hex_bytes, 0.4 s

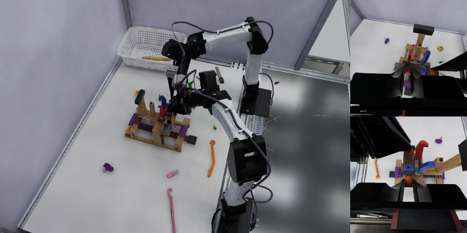R -7 864 697, -27 50 -83, -96 -2 30, 20. L -25 827 616, -94 32 10, 10 -1 99, 11. Camera 1074, -1 82 57, 100 1 0

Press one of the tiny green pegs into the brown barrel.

800800800800800800FFF7F88008008098067F8FFF
